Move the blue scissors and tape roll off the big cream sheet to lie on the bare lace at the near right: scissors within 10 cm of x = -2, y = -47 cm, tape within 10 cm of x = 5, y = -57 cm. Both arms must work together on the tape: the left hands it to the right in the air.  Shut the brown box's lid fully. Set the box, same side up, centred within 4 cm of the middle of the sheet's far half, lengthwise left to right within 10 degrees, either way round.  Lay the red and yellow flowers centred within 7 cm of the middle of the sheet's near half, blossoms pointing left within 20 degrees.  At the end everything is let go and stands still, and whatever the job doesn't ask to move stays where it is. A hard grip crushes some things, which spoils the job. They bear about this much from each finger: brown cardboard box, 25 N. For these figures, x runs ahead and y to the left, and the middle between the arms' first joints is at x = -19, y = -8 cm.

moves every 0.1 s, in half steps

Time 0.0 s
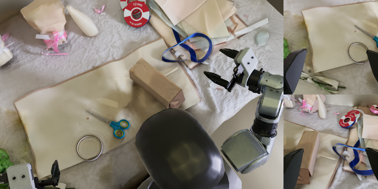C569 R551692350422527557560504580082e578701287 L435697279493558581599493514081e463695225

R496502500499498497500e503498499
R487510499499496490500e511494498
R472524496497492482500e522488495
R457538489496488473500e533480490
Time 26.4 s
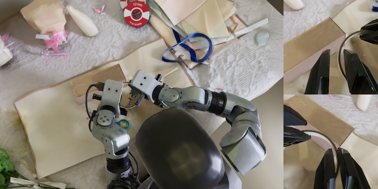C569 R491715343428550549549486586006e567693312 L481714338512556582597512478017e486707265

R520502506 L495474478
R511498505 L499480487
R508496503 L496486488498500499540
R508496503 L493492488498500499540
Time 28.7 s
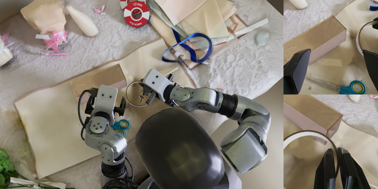C569 R501718346431550552554487583006e576691308 L478709331512556582597511478071e482707264

R572502525498526503494
R577500525497528505494
R549498517497518505494
R550498518498518503494
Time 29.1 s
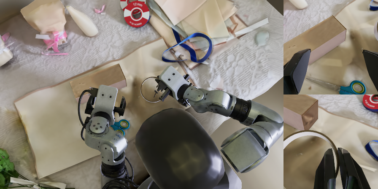C569 R513719349438551560565489575006e582690304 L478709331512556582597511478071e482707264

R559502519496522502494
R579510522494528501494
R551502516498518503494
R552500519498518503494
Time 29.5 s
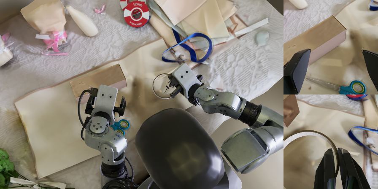C569 R523720352446551567574491567006e587688299 L478709331512556582597511478071e482707264

R564506522496522502494
R582512524494528501494
R557506518496520502494
R557504518496520502494
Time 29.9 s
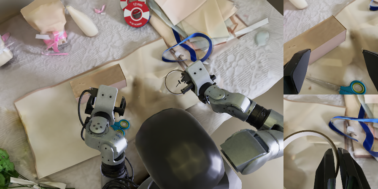C569 R534722355455552572582493557006e591686294 L478709331512556582597511478071e482707264

R568508520496522502494
R585514523494528501494
R559508519496520502494
R559506519496520502494
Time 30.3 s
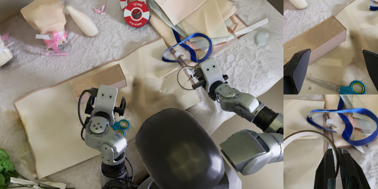C569 R546723358464553577589495545006e593685290 L478709331512556582597511478071e482707264

R569510518494524501494
R587514520492530502494
R560510514494520501494
R561510515494520501494
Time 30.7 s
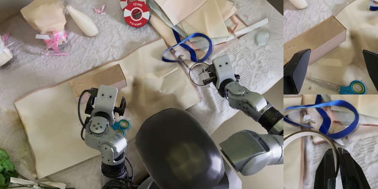C569 R557724361474555580594496534006e595684288 L478709331512556582597511478071e482707264

R570512516494524501494
R590516519492530502494
R565512513494522501494
R567512514494522501494
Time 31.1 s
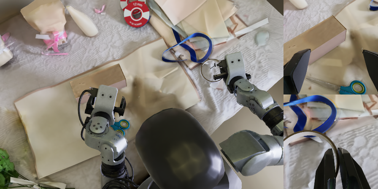C569 R568726364483556581598497522006e595683288 L478709331512556582597511478071e482707264

R573512516494524501494
R591516518493530503494
R565510513494522501494
R565510513496522502494
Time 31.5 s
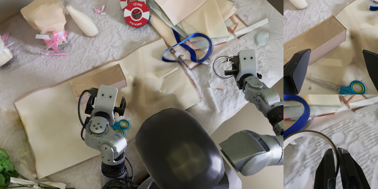C569 R580728366494558581600499508006e595683288 L478709331512556582597511478071e482707264

R573510516493524503494
R590512519493530503494
R566510511494522501494
R567512510494522501494
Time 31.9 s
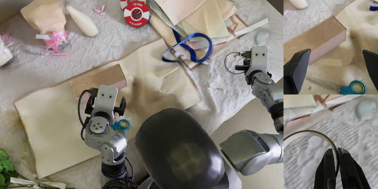C569 R591729369504560580600500495006e594684290 L478709331512556582597511478071e482707264

R575512512493522500494
R591514518493528500494
R568512508493520500494
R565524506496516500494
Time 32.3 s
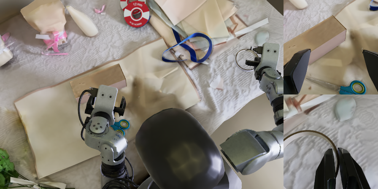C569 R601731372512562577599502483006e592684295 L478709331512556582597511478071e482707264

R568536508496510500494
R572538510498510496494
R560538495494508494494
R543534489494504494494
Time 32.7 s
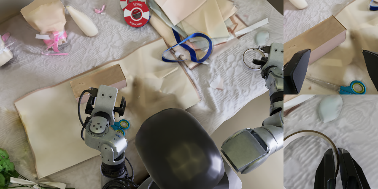C569 R609736375514562577598503479006e589685300 L478709331512556582597511478071e482707264

R525524490493502496494
R518516490495502497494
R513508491496500495514
R510502495498500496511
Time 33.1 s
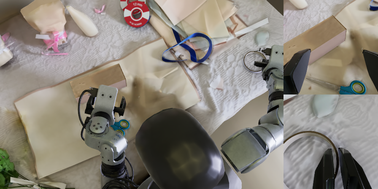C569 R611739374515563576598502479011e587686302 L478709331512556582597511478071e482707264

R508502495498500496509
R508502495
R507500497
R507500497
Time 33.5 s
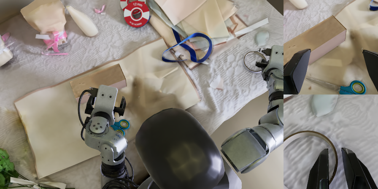C569 R611739374515563576598501479016e587686302 L478709331512556582597511478071e482707264

R506478499
R503458499
R496440502
R490434508
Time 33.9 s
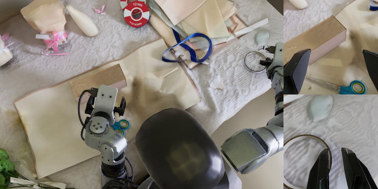C569 R613733373517564575598498479016e591683299 L478709331512556582597511478071e482707264

R490454508504500505500
R490476508504500505500
R495492504
hold
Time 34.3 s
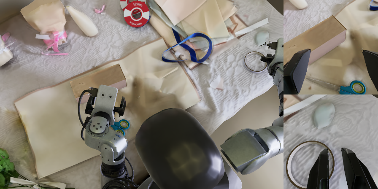C569 R612729374516563576598500480016e593680298 L478709331512556582597511478071e482707264

hold
hold
hold
hold
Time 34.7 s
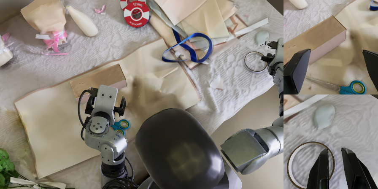C569 R612728374516563576598501480016e593680298 L478709331512556582597511478071e482707264

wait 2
L501498503501502503500e498500499
L500496507502506511500e492498502
L501492513502514523500e483494504
L504488519503522535500e473490504
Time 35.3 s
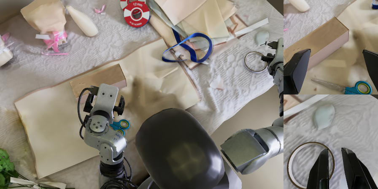C569 R612728374516563576598501479016e593680298 L477708332510556582595520474071e479706265

L508486524503530547500e467484507
L511486528502536556500e458480506
L509488530501542565500e452474508
L508496529500546571500e446468506
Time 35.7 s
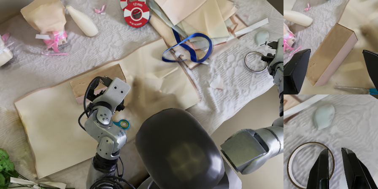C569 R612728374516563576598501479016e593680298 L478705337508559581574550456071e471702266

L505504525497548576500e443462504
L499514521494550579500e440454502
L489524514489550581500e442448498
L473536504483550579500e442442494
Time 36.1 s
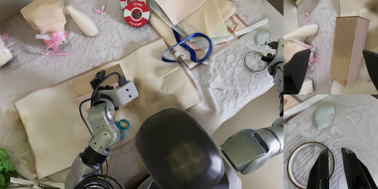C569 R612728374516563576598501479016e593680298 L475707340501564576526574438071e461693266

L456544495475546577500e444436491
L434552481470542573500e447430483
L412554467464536567500e453428477
L392552450460530560500e458428469
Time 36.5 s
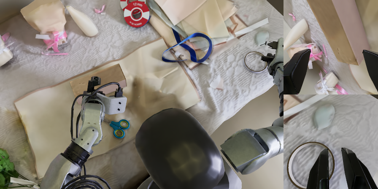C569 R612728374516563576598501479016e593680298 L462715336486575565477561424071e451681263

L377546433456522550500e464428463
L367538415454514542500e470430457
L363528398453506532500e478432453
L368520383454500523500e486438448
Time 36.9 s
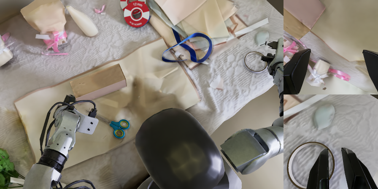C569 R612728374516563576598501479016e593680298 L441720323471583547458533416071e446669257

L379512373458492514500e492444445
L394506366462488504500e498452444
L411500365468484498500e502460444
L429498367474482493500e506466447
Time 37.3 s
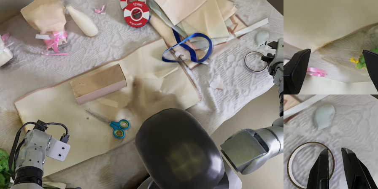C569 R612728374516563576598501479016e593680298 L421721300463590524461509408071e445660247

L447496376479480489500e508474450
L462498388483480486500e509480456
L476498404487482487500e509486463
L485498427493484488500e509488470
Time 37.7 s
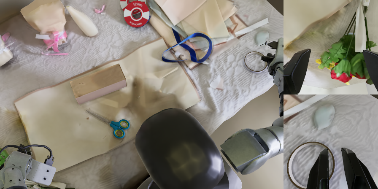C569 R612728374516563576598501479016e593680298 L414720278467594508472498404071e447656238

L491498444496488491500e508492477
L494498465500492493500e504496486
L495498482502494497500e503498492
L495496497
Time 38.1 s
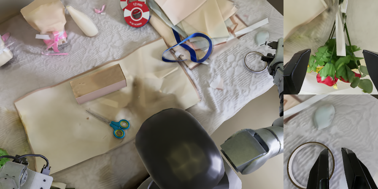C569 R612728374516563576598501479016e593680298 L413721272471595505475497403071e448655235

L494496501
L493494503
L492494505
L494494506
L495494504
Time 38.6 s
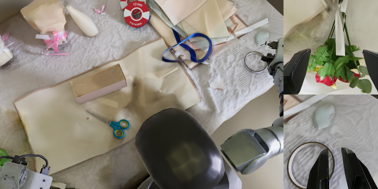C569 R612728374516563576598501479016e593680298 L413721272471595505476498403071e448655235

L498496503
L497498501
hold
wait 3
R484500492500496500500
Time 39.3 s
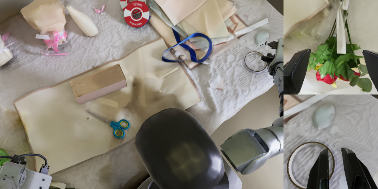C569 R612728374516563576598501479016e593680297 L413720272470595506477499403071e448655235

R469500485498492499500
R444498476500484500507
R426496474502478501507
R420494473501478503500
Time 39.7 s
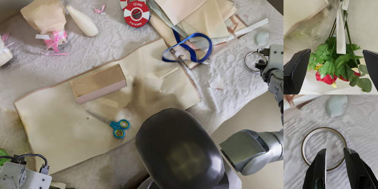C569 R603730368509565576599499488022e595680291 L413720272470595506477499403071e448655235

R416490475503478502507
R417492473503478502506
R416494468502476501500
R439492480502482501500
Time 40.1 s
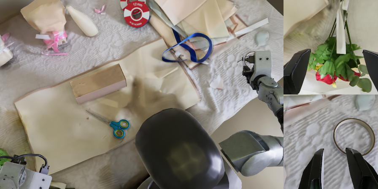C569 R590729363499564577600500501027e597680286 L413720272470595506477499403071e448655235

R439494477502482501506
R436500471500482500506
R422500462500478500500
R442498472500482500500
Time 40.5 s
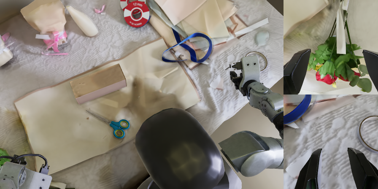C569 R579728358490564576599501512032e597680283 L413720272470595506477499403071e448655235

R442500472501482498507
R437502469501480498507
R422502462501476498500
R443500471499482497500
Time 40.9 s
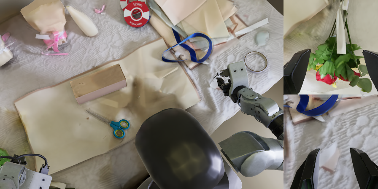C569 R569728354482564575597501522038e597680282 L413720272470595506477499403071e448655235

R444502469499482497506
R437504465498480499506
R423502460498476499500
R441502470498482499500
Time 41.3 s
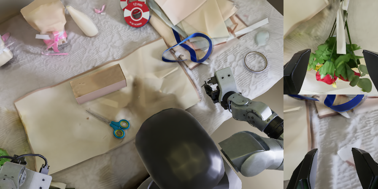C569 R557729348473565571594500534044e597681282 L413720272470595506477499403071e448655235

R441502470501482498506
R434502465501480498506
R419500460500476500500
R439502468498482499500
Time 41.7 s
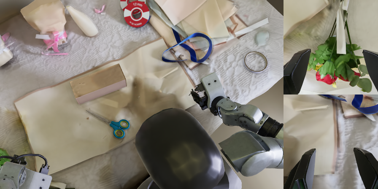C569 R546728343466565568589500545049e595684284 L413720272470595506477499403071e448655235

R442504465498482499506
R437504462498480499506
R421502457500476500500
R442502465498482499500
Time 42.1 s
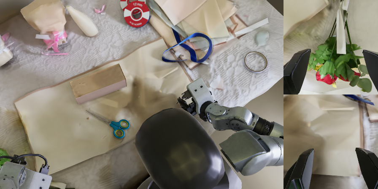C569 R535728338459565564584500554054e592687287 L413720272470595506477499403071e448655235

R441504462498482499506
R433504460498480499506
R418502454498474499500
R441504462498480499500
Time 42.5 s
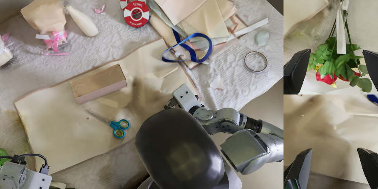C569 R524728333452566559578500563059e587692291 L413720272470595506477499403071e448655235

R442506461498480499507
R434504458498478499507
R420500454500474500500
R444506462498480496500
